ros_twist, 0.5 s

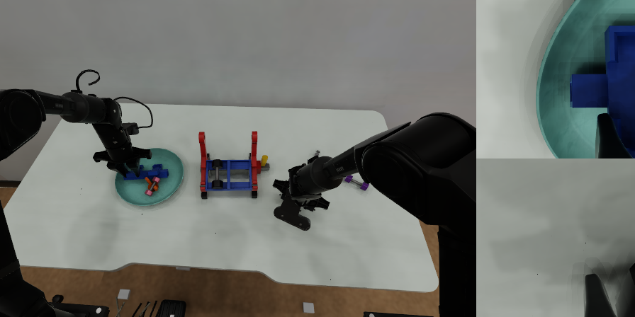R 335 -164 17, 32 -16 -93, 42 91 -2, 40. L 376 316 50, -11 -2 -99, 13 -99 0, 27. Camera 10 -9 658, 58 3 -82, 6 -100 0

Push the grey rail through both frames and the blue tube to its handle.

right_twist: {linear: {x: 0.001, y: 0.000, z: 0.000}, angular: {x: 0.00, y: 0.00, z: 0.00}}
right_gripper: {position: 0.036}
left_twist: {linear: {x: 0.000, y: 0.000, z: 0.000}, angular: {x: 0.00, y: 0.00, z: 0.00}}
left_gripper: {position: 0.000}
